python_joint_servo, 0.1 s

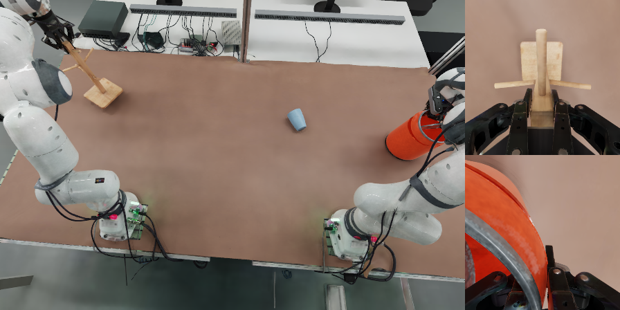R joints -30 16 -7 -115 16 140 -140, 536 -892 187, 23 0 -97, 97 6 23, 7. L joints 10 23 16 -75 -6 99 -36, 630 800 353, -1 0 -100, 88 -47 -1, 26. Camera -160 -3 1097, 40 3 -92, 8 -100 1
right.servo_j([-0.526, 0.280, -0.125, -1.999, 0.274, 2.435, -2.442])
right.gripper.move(0.007)
left.servo_j([0.181, 0.408, 0.274, -1.315, -0.108, 1.736, -0.621])
left.gripper.move(0.026)

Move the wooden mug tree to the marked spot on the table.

right.servo_j([-0.527, 0.275, -0.127, -2.009, 0.267, 2.433, -2.441])
right.gripper.move(0.022)
left.gripper.move(0.000)
